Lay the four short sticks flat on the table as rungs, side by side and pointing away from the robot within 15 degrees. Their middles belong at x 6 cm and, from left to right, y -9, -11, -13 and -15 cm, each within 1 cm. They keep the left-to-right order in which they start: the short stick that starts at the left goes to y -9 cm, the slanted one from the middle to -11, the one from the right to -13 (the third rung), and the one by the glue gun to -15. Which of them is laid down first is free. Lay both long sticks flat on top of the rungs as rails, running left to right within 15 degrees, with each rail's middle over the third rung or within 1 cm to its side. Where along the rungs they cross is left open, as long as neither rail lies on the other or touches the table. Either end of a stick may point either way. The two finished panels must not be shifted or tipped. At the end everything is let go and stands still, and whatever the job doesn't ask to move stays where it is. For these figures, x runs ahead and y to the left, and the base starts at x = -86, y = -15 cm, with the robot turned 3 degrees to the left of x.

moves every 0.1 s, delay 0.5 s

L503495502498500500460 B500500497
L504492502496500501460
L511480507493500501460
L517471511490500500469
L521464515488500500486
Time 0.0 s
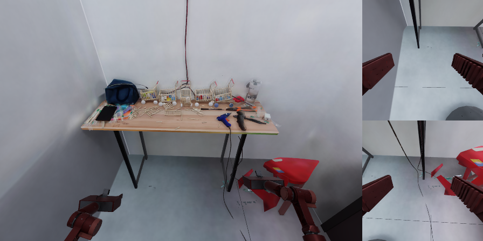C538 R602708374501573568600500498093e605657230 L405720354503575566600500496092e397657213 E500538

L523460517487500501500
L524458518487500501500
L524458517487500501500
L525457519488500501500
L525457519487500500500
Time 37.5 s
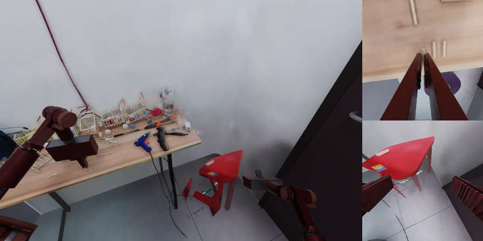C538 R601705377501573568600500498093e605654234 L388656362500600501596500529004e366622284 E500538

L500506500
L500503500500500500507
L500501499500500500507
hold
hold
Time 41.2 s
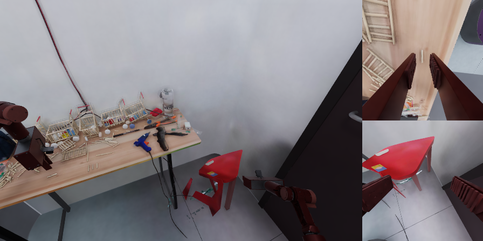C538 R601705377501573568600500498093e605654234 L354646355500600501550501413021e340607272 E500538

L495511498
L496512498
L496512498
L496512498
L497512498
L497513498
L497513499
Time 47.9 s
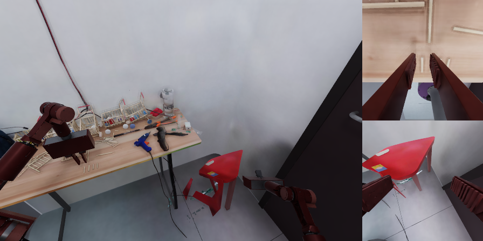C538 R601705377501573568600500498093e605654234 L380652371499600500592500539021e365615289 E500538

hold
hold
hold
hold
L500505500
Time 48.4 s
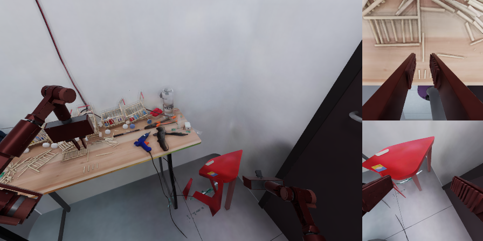C538 R601705377501573568600500498093e605654234 L378645381500600501592500539021e368606298 E500538

L500510500
L501512499
L501512499
L500512500
L500512500
L501512500
L501513499
L500512500
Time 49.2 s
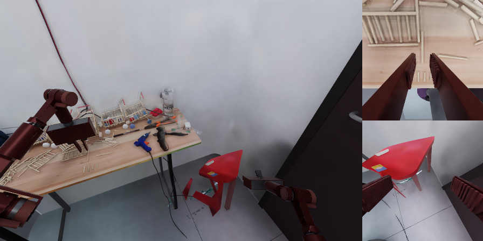C538 R601705377501573568600500498093e605654234 L379649381500600501592500539021e368607297 E500538

L500512500
L500512500
L500512500
L500509500
L500507500
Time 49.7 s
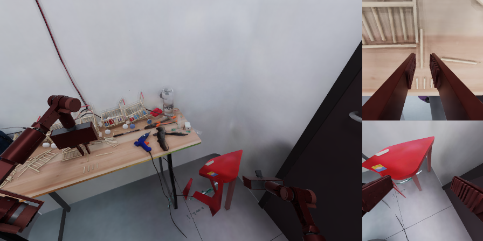C538 R601705377501573568600500498093e605654234 L379656381500600501592500539021e368610295 E500538

L500503500500499499485
L500501500500499499485
hold
hold
hold
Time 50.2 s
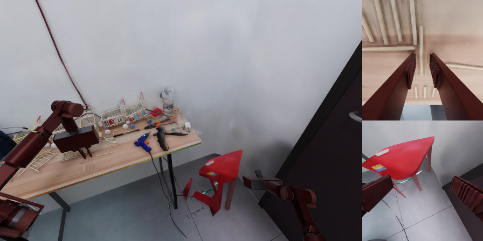C538 R601705377501573568600500498093e605654234 L379662381500600501592500539021e368612294 E500538

hold
L504492497
L507485495
L507488495500492500500
L505494495500484500500
L506493493500482500500
L508492489500482500500
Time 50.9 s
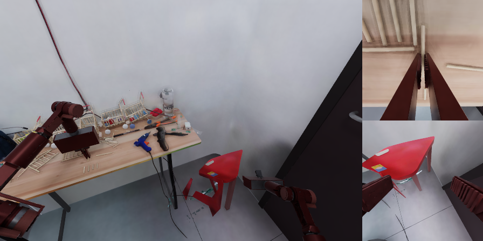C538 R601705377501573568600500498093e605654234 L380661381500600501592499539004e369612294 E500538

L509491488500482500500
L509491489500482500500
L510492489500482500500e510509498
L510492489500483500500e511509498
L509492489500483500500
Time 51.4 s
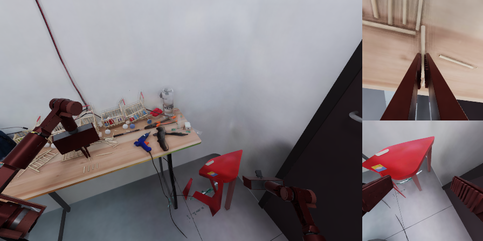C538 R601705377501573568600500498093e605654234 L383656377501600501580499560004e369614293 E500538

L508492490500482500500
L507493492500482500500
L505495494499482500500
L504497496500482500500
L503498498500482500500
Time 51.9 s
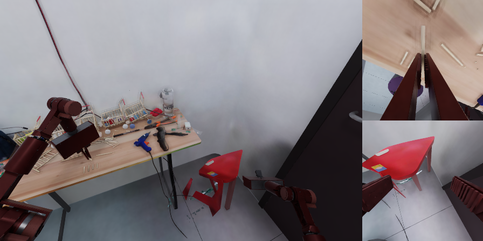C538 R601705377501573568600500498093e605654234 L387652371500600501554499584004e373618291 E500538

L502499499500490500500e498499500
Le495498499
hold
hold
hold
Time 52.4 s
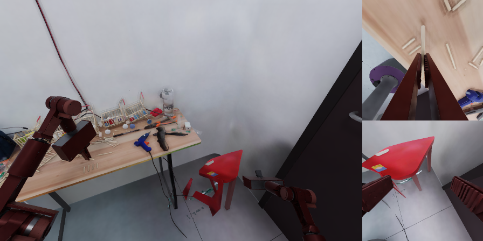C538 R601705377501573568600500498093e605654234 L390649367500600501517499598004e377621291 E500538

L502504497500492500500
L504507494500485500500
L505509493499483500500
L506510494500483500500
L505510495500483500500
L504511496500483500500e501506494
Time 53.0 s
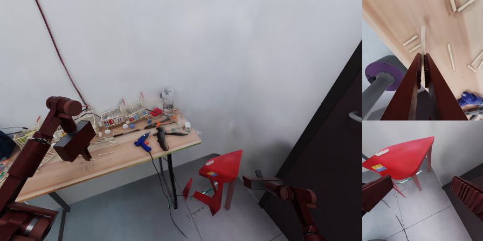C538 R601705377501573568600500498093e605654234 L391649367500600501513499599004e377622291 E500538

L503511497500483500500e500505494
L502511497500483500500
L501511499500491500500
L501511500
L500509500
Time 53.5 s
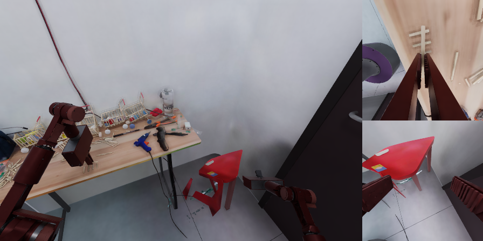C538 R601705377501573568600500498093e605654234 L393654364500600501480499598004e381626288 E500538

L500507500
L500503500500500500507
L500500499500500500507
hold
hold
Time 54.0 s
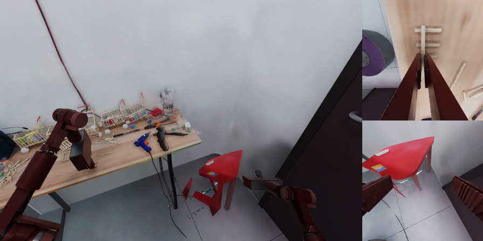C538 R601705377501573568600500498093e605654234 L394660363500600501462499592004e382629285 E500538

hold
hold
L500493500
L500484500
L501488506e494490509
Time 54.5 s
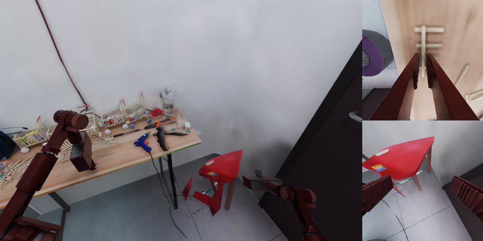C538 R601705377501573568600500498093e605654234 L394661363500600501462499592010e381629285 E500538

L502496511500502500500e494489509
L502497512500504500511
L503497512500504500511
L504492517500504500500
L504487521500504500500
L506481528500504500500
L507477534500504500500
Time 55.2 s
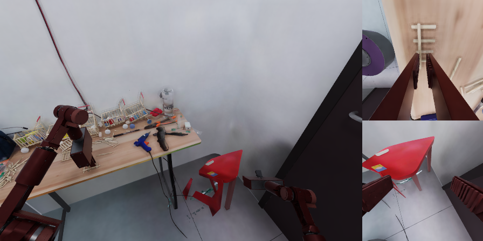C538 R601705377501573568600500498093e605654234 L394657366500600501464499593014e381625288 E500538

L506481527500503500500
L504487518501502500500
L502494509
L501497502
hold
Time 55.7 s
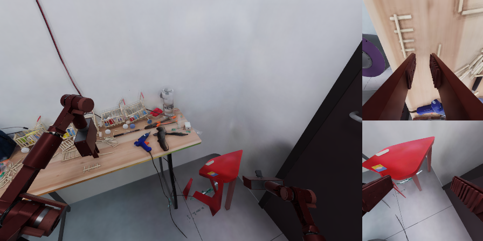C538 R601705377501573568600500498093e605654234 L396650377500600500471500596021e383617297 E500538

hold
L500506501
L501511502
L501512502
L501512501
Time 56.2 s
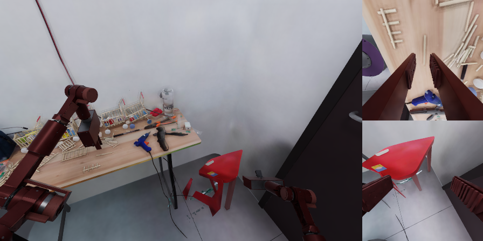C538 R601705377501573568600500498093e605654234 L398646384500600501474499596021e385610302 E500538

L501512501
L501512501
L500512501
L500512501
L501512501
L501512501
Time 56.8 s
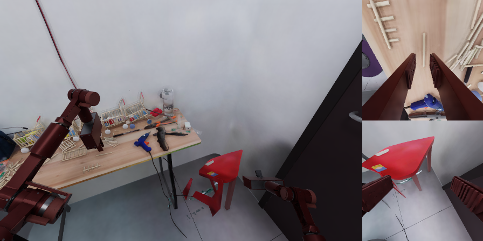C538 R601705377501573568600500498093e605654234 L398651384500600501474499596021e386612301 E500538

L500512500
L500512500
L500510500
L500507500
L500503500499501500485
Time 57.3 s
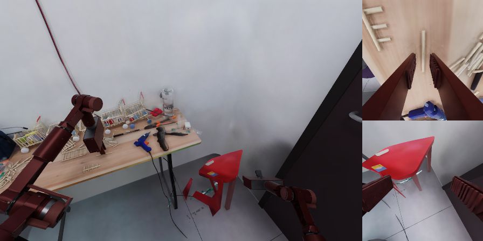C538 R601705377501573568600500498093e605654234 L399657385500600501474499596021e386613300 E500538

L500501500499501500485
hold
hold
hold
hold
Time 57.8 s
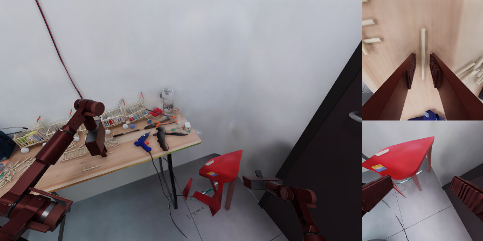C538 R601705377501573568600500498093e605654234 L399662385500600501474499597014e386615299 E500538

L500492500
L500485500
L495483490500498500500
L491484481500496500500
L488483475500494500500
L487482472500492500500
L490486479500493500500
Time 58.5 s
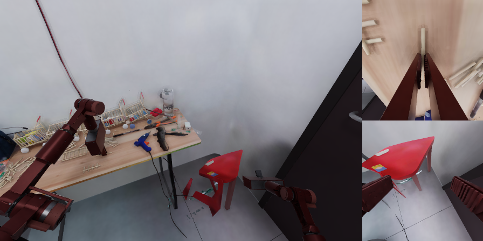C538 R601705377501573568600500498093e605654234 L399661385500600500475500597004e386615299 E500538

L493492485500495500500
L496496493
L499499498
hold
hold
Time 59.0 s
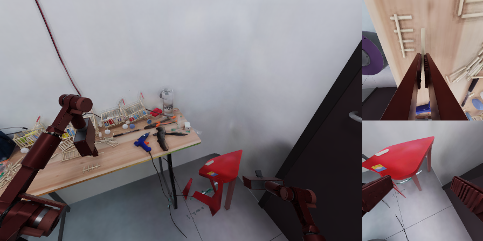C538 R601705377501573568600500498093e605654234 L394651374500600500465500594004e382618296 E500538

L498503497
L497507494
L496509493
L495509493
L496509493
L497510494
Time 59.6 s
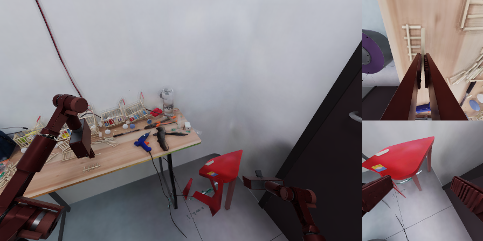C538 R601705377501573568600500498093e605654234 L393650371500600500463500593004e381620294 E500538

L498511496e491504492
L498511497e491503492
L498511498
L500511499
L500509500
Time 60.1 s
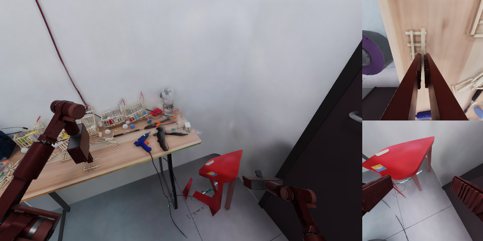C538 R601705377501573568600500498093e605654234 L391654367500600500462500593004e379623290 E500538

L500506500
L500503500500500500507
L499501500500500500507
hold
hold
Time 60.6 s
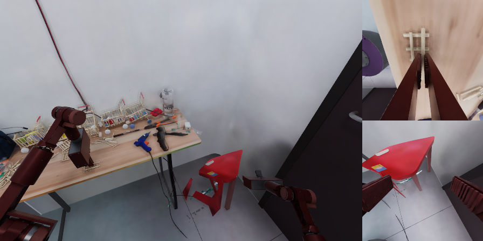C538 R601705377501573568600500498093e605654234 L390660366501600500462500592004e377625287 E500538

hold
hold
L500492500
L500484500
L500474495
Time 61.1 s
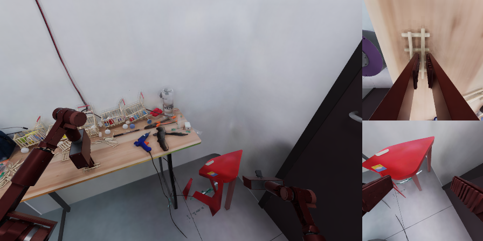C538 R601705377501573568600500498093e605654234 L390661367501600500462500592010e377625287 E500538

L499465491
L498461490501500500540
L498460489501500500540e490486508
L499471492500500500527e488486506
L498482496500500500510
L499491498
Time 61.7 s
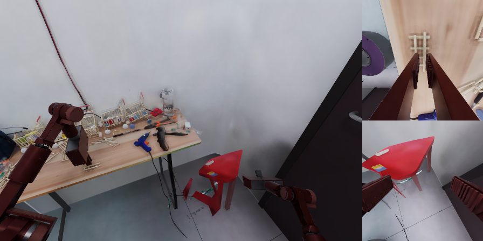C538 R601705377501573568600500498093e605654234 L390653365500600500462500593010e376623288 E500538

L500498499
hold
hold
hold
hold
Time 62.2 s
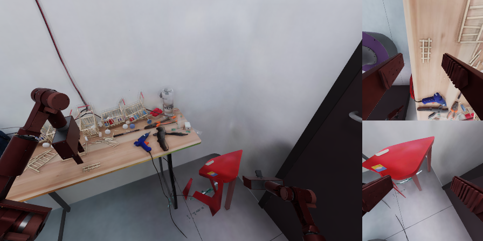C538 R601705377501573568600500498093e605654234 L389638361500600501462499593060e373618291 E500538

hold
hold
hold
hold
hold
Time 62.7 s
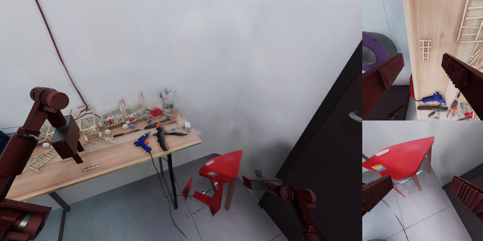C538 R601705377501573568600500498093e605654234 L389637361500600501462499593060e373618292 E500538

hold
hold
hold
hold
hold
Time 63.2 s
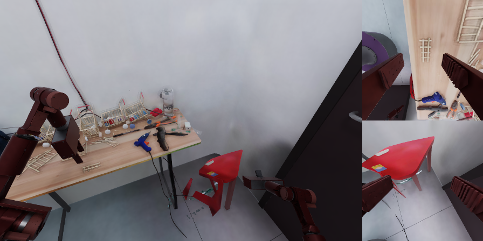C538 R601705377501573568600500498093e605654234 L389637361500600501462499593060e373618292 E500538

done
